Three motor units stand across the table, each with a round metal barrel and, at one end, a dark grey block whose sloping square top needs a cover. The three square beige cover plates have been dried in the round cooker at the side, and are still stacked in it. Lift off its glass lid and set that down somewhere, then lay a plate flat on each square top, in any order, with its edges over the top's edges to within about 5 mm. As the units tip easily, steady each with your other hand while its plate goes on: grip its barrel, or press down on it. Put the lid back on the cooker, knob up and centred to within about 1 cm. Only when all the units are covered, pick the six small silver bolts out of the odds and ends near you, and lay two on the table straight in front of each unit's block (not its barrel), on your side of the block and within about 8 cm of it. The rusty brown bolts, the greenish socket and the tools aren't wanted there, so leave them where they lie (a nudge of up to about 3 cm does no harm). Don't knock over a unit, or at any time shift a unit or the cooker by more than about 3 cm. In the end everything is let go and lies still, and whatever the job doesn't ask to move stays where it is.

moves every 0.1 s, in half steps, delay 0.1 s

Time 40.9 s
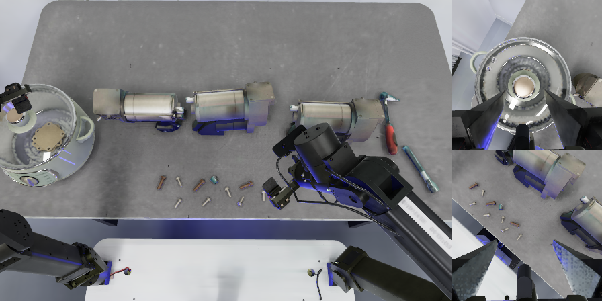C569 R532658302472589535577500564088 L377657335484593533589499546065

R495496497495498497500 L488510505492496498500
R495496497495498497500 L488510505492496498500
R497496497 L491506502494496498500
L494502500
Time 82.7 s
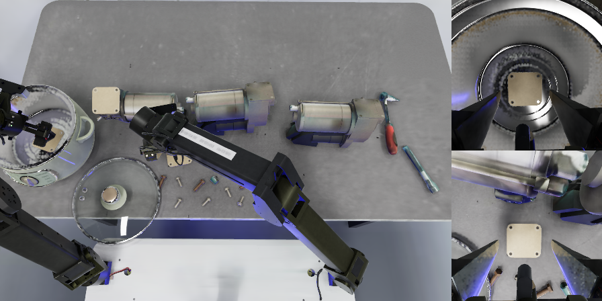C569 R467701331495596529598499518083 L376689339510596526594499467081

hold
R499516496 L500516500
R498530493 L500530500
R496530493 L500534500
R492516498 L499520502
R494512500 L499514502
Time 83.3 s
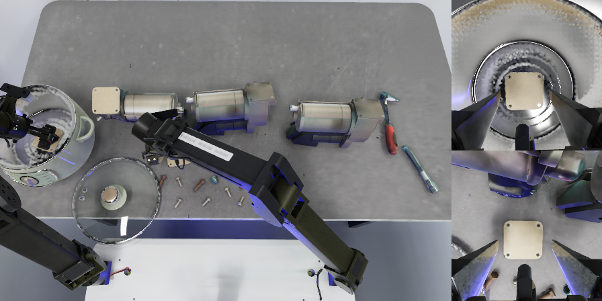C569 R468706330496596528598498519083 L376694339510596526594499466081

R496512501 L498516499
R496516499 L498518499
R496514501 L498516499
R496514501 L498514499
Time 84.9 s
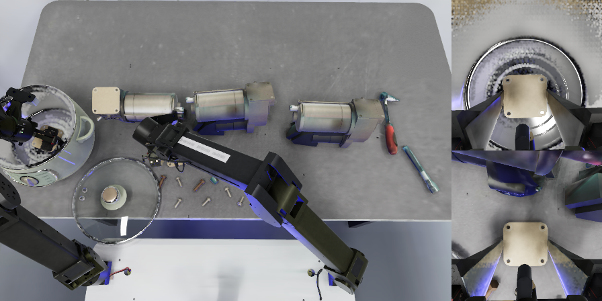C569 R466711330494595530598500518070 L376699340510596527594500466070

R505506497 L501502496
R505506497 L501502496
R505506497 L501502496
R505506497
R505506497
R505506497
R505506497
R505506497
R505494497 L501480498
R505480497 L501458496
R512468493 L511434497
R515458491 L516414502
R512450493 L520416501505500503490
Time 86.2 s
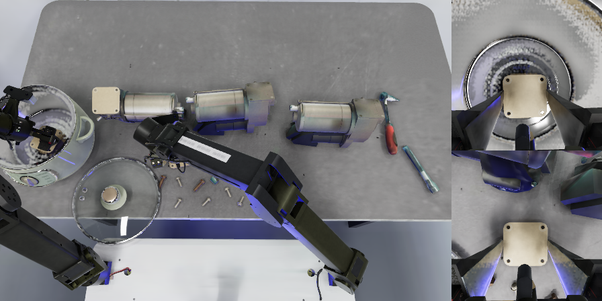C569 R469710329498596528598497518070 L378693338511597524594497466070

R515454491503502505490 L525422498
R522464487 L528422495
R522470489503504505490 L528422497
R522466489505504505490 L535426495
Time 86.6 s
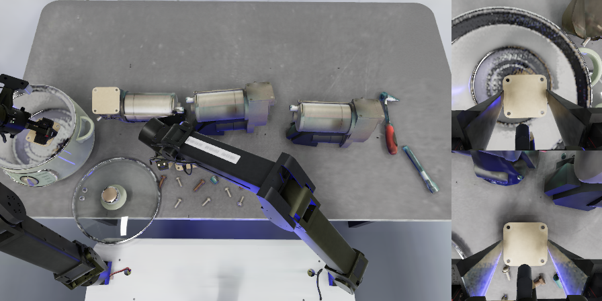C569 R474705325499596527598496518070 L384680337511597524594497466070

R524462486506504508490 L541430492
R517466492506502508490 L532446496
R517466492507502506490 L539454494
R526466486505502505490 L550456491
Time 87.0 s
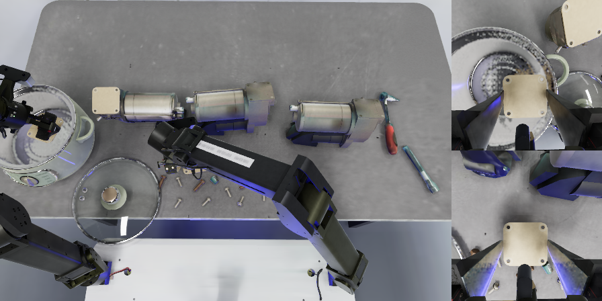C569 R480702322499596527599497516070 L391671335511597523594497466070

R536462483505502505490 L566458486506498502490
R534460482507504506490 L568468485
R535462485507504506490 L568480485
R537462485507504506490 L568486487505498503490
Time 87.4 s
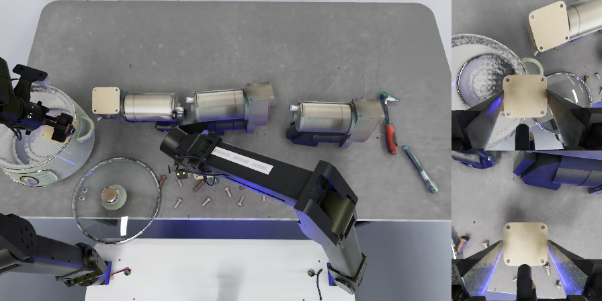C569 R488698317499596528599497515070 L404667331511597523594497465070

R538462489507504506490 L569492489507498504490
R539462492507504506490 L566494493508496502490
R542464497505504505490 L568496495508496502490
R544464497505504505490 L566498499508496502490
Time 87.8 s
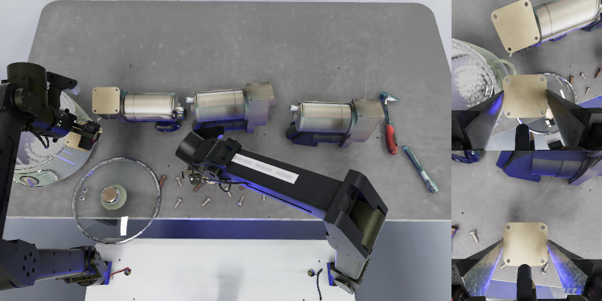C569 R497694313499596529599497513070 L418668327510597521594498465070

R546466498505502505490 L566500501510496503490
R546466498505502503490 L567502503510496501490
R545466502505502503490 L569502506510494501490
R547466502 L570502510510494501490
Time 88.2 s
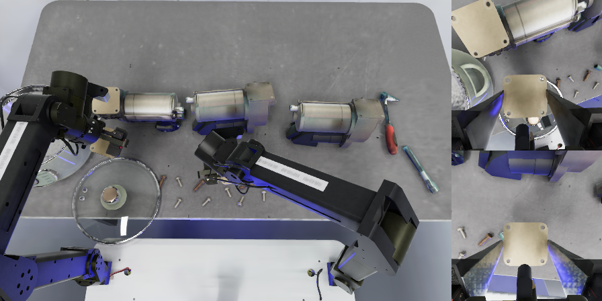C569 R507690312499596530600498510070 L432671325509597521593499464070

R548468505 L569502512510494501490
R548470505503500503490 L569506514511496499490
R547470504 L569508514509496498490
R547470504503500505490 L571506515509496498490
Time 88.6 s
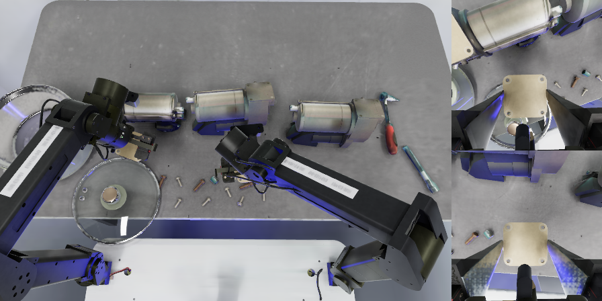C569 R518687312500595530600497508070 L446675324509597521593499464070

R548470507 L570506517511494499490
R547472508503500505490 L572506519511494499490
R547472508503500503490 L573506521511496499490
R547472508503500503490 L572504523511496497490
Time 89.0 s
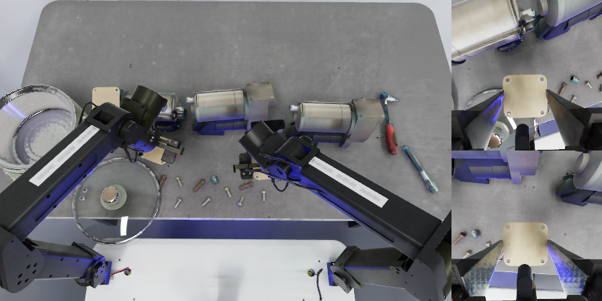C569 R528683313500595530600498506070 L460680324508597521593500464070

R547472510 L572504523511496497490
R546472512503500505490 L574504524511496497490
R546472512505500505490 L574506526511496497490
R546472512505500503490 L576506526509496496490
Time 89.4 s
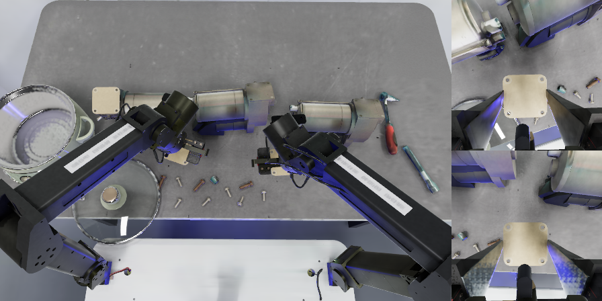C569 R538680315501595530600498503070 L473685325507597522593501464070

R546472514 L576506526509496496490
R546472514 L574506524509496496490
R546472514505498503490 L574506524509496496490
R545472516505498503490 L576506524509496496490
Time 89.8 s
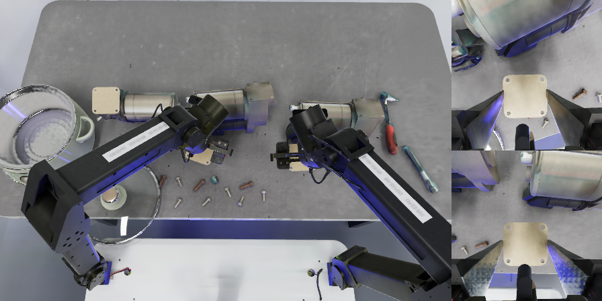C569 R549678317502595531600498501070 L487690327507597521594501465070

R545472518505498503490 L576508524509496496490
R545470518505498503490 L574508524509496496490
R545468518507498504490 L574508524509496498490
R545468518507498504490 L574508524509496498490
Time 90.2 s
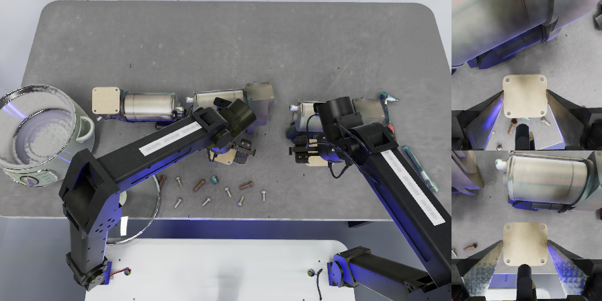C569 R559676319502595530600498499070 L501695329507597522594501465070

R544468520507498504490 L573510521509498498490
R544468520507496504490 L572510519507498498490
R544470520507496504490 L573508520507496498490
R544470520507498504490 L572508519507496498490
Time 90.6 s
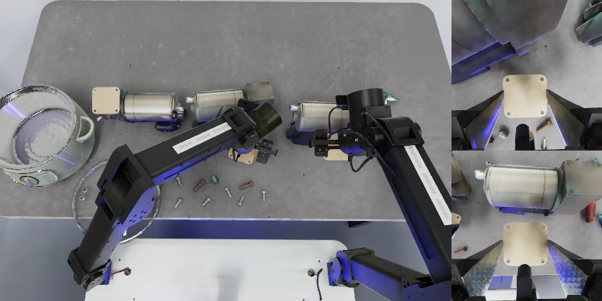C569 R569673322502595530600498498070 L515700331507597523594502465070

R544470520508498502490 L565518519506498500490
R544470520508496502490 L559526518506498500490
R525474515508496502490 L533514515506498500490
R525474515508496502490 L513516512507498498490
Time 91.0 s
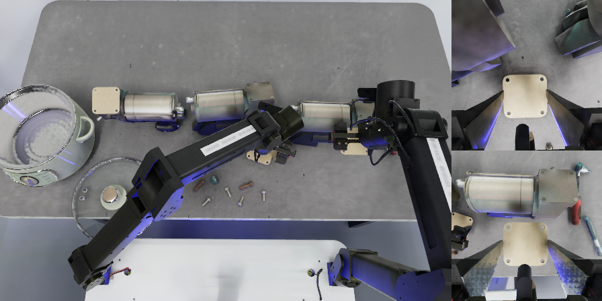C569 R579670324503595530600498496070 L527707332506597522594502465070

R531472516507498504490 L509520515509496498490
R525474515508498502490 L508514517509496496490
R519476513508496502490 L509502519509498496490
R519476515508496502490 L509502519507498496490
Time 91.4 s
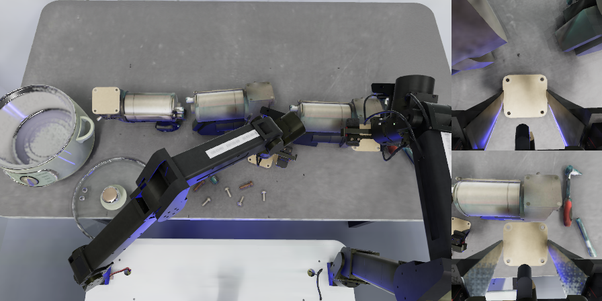C569 R585669326503595530600499495070 L528710331506597523594503465070

R521476516508498502490 L510502517507498496490
R515476512510496503490 L510502517507498496490
R508480510510496503490 L509502519507498496490
R505478512508496502490 L509502519507498496514
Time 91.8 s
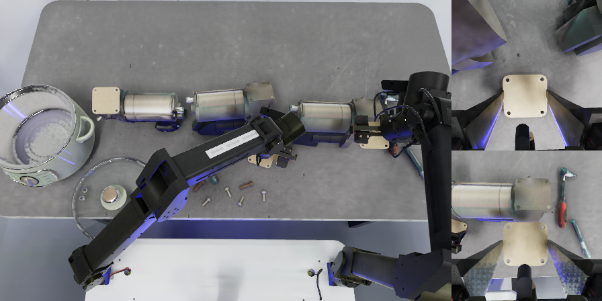C569 R589668327502595530600499495070 L528710331506597523594503465070

R505478514508498502490 L509502519507498496512
R509478513508498502490 L506500516507498498509
R510478511508498502490 L500500506
R508478510510496503490 L499500504
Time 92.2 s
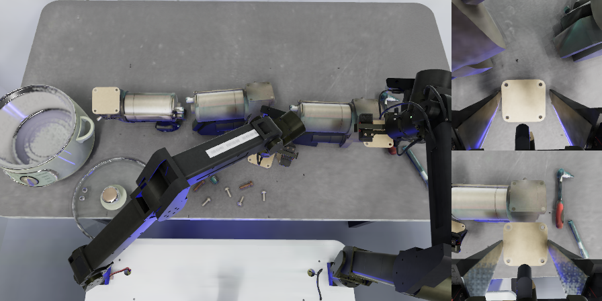C569 R591667328502595530600499494070 L529710333508596525594501466081

R499480510510496503490 L497500503
R495482509508496502490 L497500503
R495482509508496500490
R495482509508498500490
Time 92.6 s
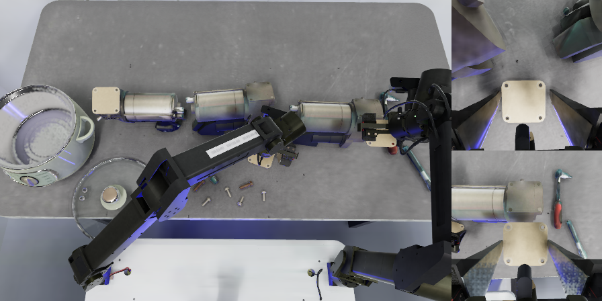C569 R593667328502595530600500495070 L529710333508596526594502466081

R495482509508498500490
R495484509508498502490
R496490507
R499494504
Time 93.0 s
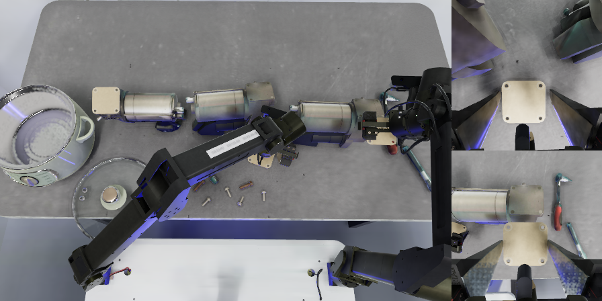C569 R592665329501594533600501495070 L529710333507596526594502466081

R501496502
hold
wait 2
L498482501
L498462499
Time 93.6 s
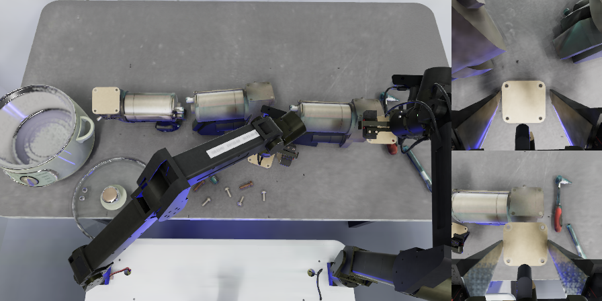C569 R592665329501594534600501496070 L529710333507596526594503466081

L512434495506510493500
L528410489513518483500
L539398486519526476500
L550396484522530473500
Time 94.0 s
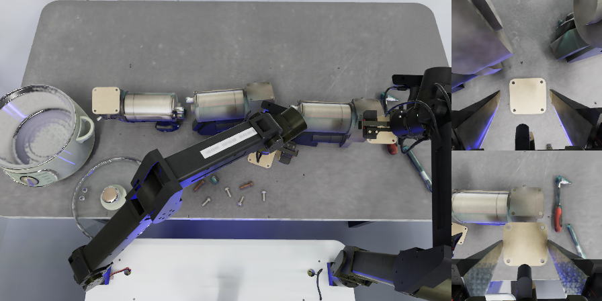C569 R592665329501594534600501496070 L528701333509595531592503462081

L553406487523532475500
L552410493523532475500
L555414502526532474460
L558416509524534473460
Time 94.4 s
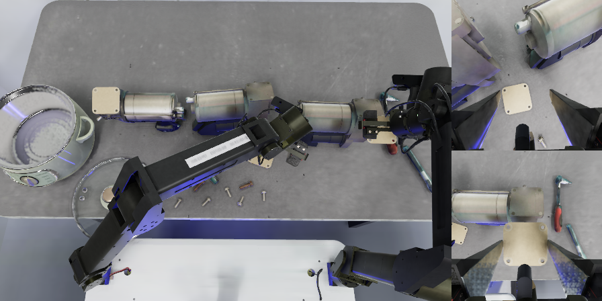C569 R592665329501594534600501496070 L536687332526588540584500446075

L563424519524534473460
L564430523521534475460
L566434530521532475465
L563442535521530475482
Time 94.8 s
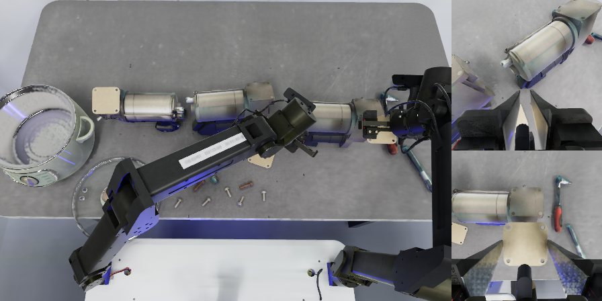C569 R592665329501594534600501496070 L545677336543578546573499432009

L547462519513524481500
L542462513510522484500
L544458514510520484500
L543460511511520482500
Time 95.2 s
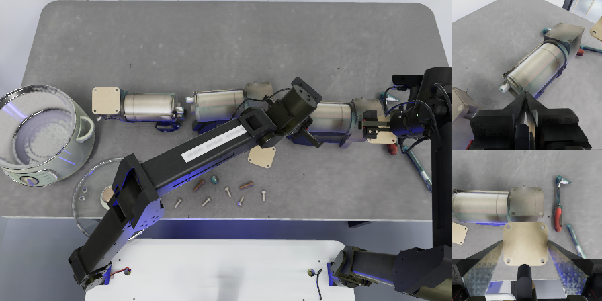C569 R592665329501594534600501496070 L551673342553570547566500425000

L537464510510518484500
L528466503507514487500
L527468501506514487500
L527468499506514487500
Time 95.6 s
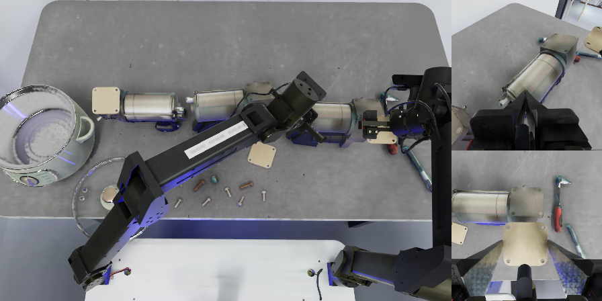C569 R592665329501594534600501496070 L555672346558566547562502421000

L527468501506514487500
L527466501505512489500
L527466501506514487500
L523470500505514489500
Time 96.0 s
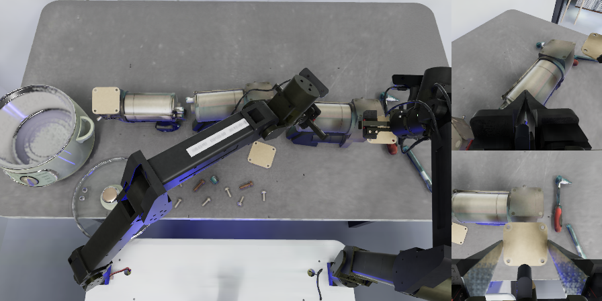C569 R592665329501594534600501496070 L557670347562564547559502419000

L519472497505512489500
L519474493503510490500
L517474490503508490500
L515474490502508492500
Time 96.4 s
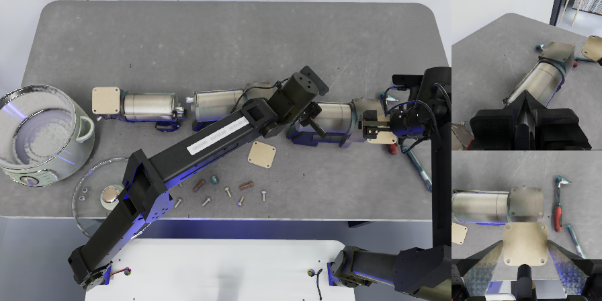C569 R592665329501594534600501496070 L558670349563562546558502418000

L515474490502508492500
L513476491502508492500
L510480492500506494500
L507484496502504494500
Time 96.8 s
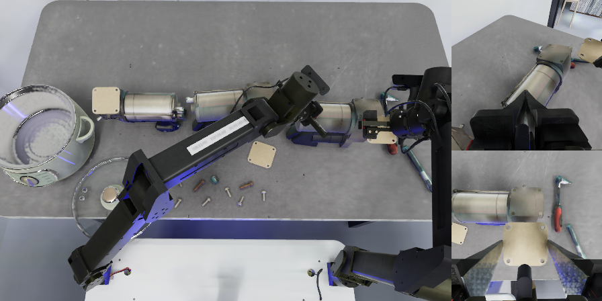C569 R592665329501594534600501496070 L559669348565561545556501417000

L503488497
L501494498
L501496498
hold
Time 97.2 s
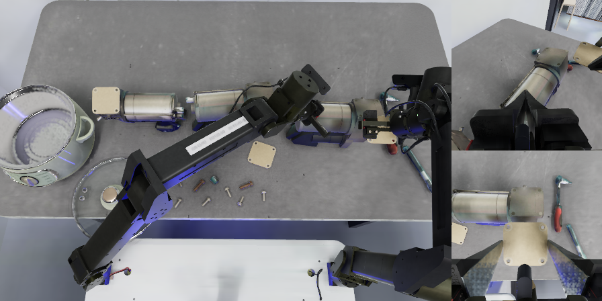C569 R592665329501594534600501496070 L560667348567559545555501417000

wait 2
L503516503
L507530504
L507536504
L505530503
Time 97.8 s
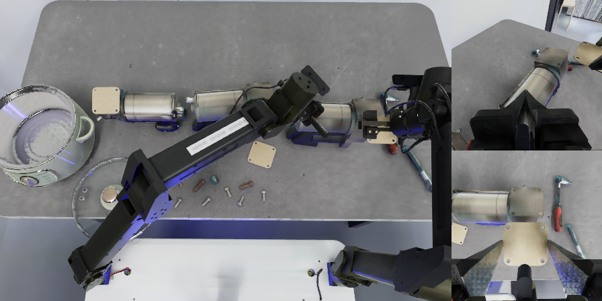C569 R592665329501594534600501496070 L560669348567559545555501416000

L500528500
L498526499
L496522499
L498512499
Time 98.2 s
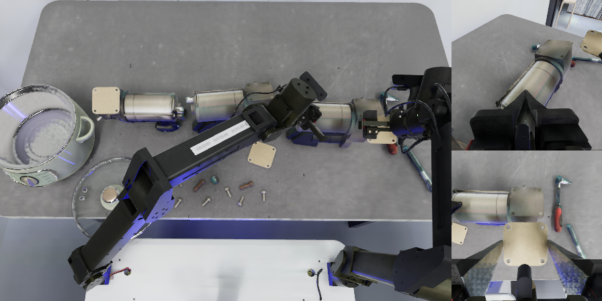C569 R592665329501594534600501496070 L560675348567560544555501416000

L498510499
L498512499
L498512499
L498508499
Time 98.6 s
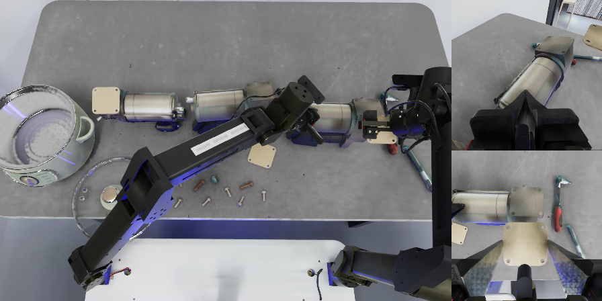C569 R592665329501594534600501496070 L560676348567559545555501416000

L498506499
L498506499
L498506499
L498506499
L498506499
L498506499
L498506499
L498506499
L498506499
L500506500
L500506500
L501504498
L500504500
L498504499
L500504500
L500504500
L500504500
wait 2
R500504515492500500490 L499508498
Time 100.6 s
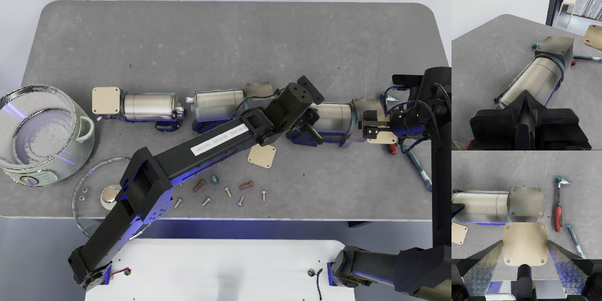C569 R592665329501594534600501496070 L560676348567559545555501416000

R502508532485500500490 L497514497
R501516544477500500490 L497514497
R502518546471502501490 L497512497
R504520549469504500490 L497514497
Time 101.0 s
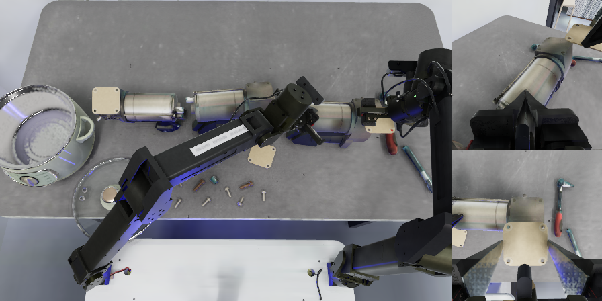C569 R592665337500597526600501497070 L560676348568558545555501416000

R503520542471504501490 L497514497
R501516521477504500490 L497512497
R499518512479502501490 L496512499
R501520513482502499490 L496514499
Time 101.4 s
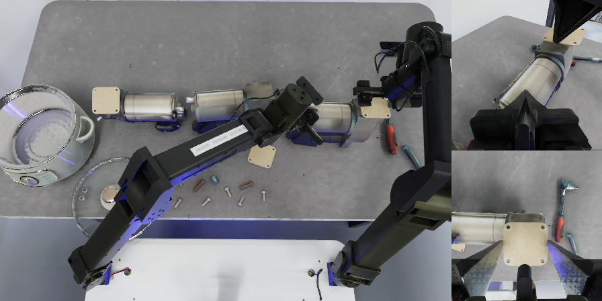C569 R593668346500599513600501496070 L560676348568557545555501416000

R501524513482502499490 L497512497
R500520508484502500490 L497512497
R501520498488502499490 L497512497
R501522490490502499490 L497512497
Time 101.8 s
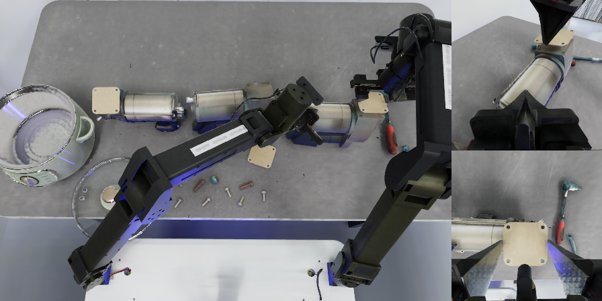C569 R593671351499600506600501496070 L560676348568557545555501416000

R501522488492502498490 L497512497
R501522490 L497512497
R501520490 L497512497
R500512492 L497512497
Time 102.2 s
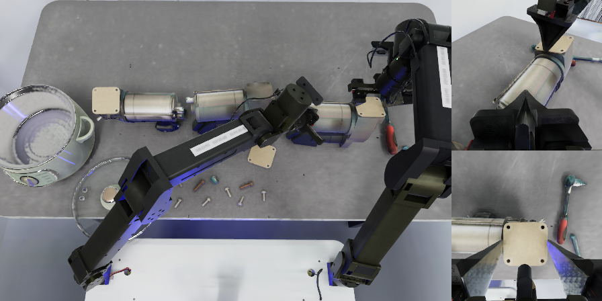C569 R593675349499600503600501495070 L560676348568557545555501416000

R502508494 L497512497
R502508492 L497512497
R500508492 L497512497
R500508492 L497512497
R500508492 L497512497
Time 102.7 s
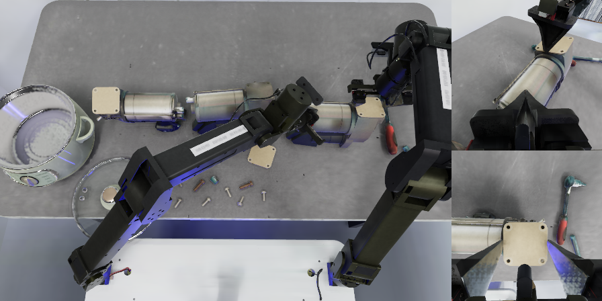C569 R593675349500600504600500495070 L560676348568557545555501416000

R502508494 L497512497
R500508494 L497512497
R500506494 L497512497
R500506494 L497512497
R500506494496500501514 L497512497
R499506496498500501513 L497512497
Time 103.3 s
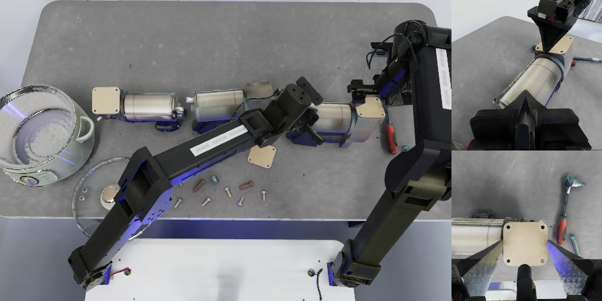C569 R593675349500600503600500495071 L560676348568557545555501416000

R501502498498500501509 L497512497
R503494505 L497512497
R501494504 L499512498
R501496504 L497512497
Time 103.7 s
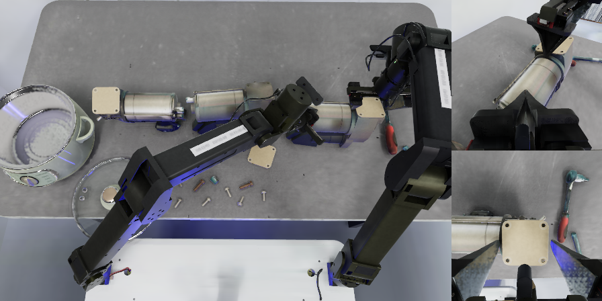C569 R593676348500600501600500495081 L560676348568557545555501416000

R500478508506500500500 L504492501
R497462512506500500500 L509472505
R475462500511502499500 L498448506497500503500
R452472485511504499500 L488422507
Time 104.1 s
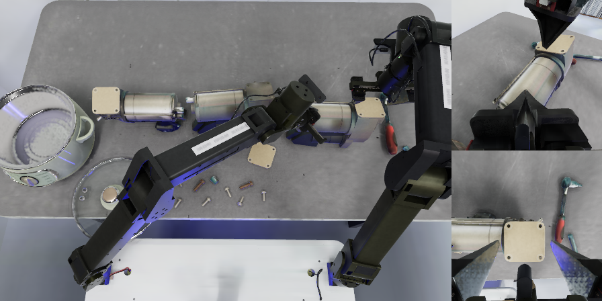C569 R593672349501600505600500494081 L560676348566561543555501416000

R461482490509504498500 L492430506
R461490490511506497500 L468450510503494497500
R452496479511508497500 L447462513501492498500
R438492477515508498500 L433458517501492498500
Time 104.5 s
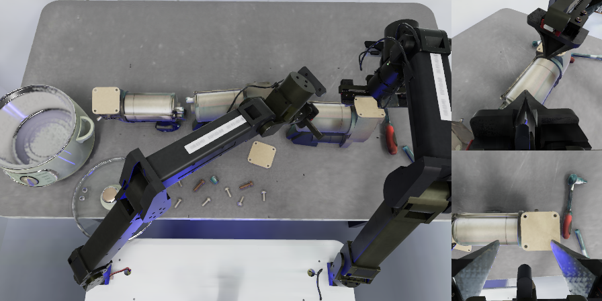C569 R584669345502600509600499492081 L555671347563565542555500417000

R439490480517508498500 L432456521503492497500
R439496480518510496500 L435460518503492497500
R439498480516510496500 L438462517503494497500
R439502482518510496500 L438460515503494497500
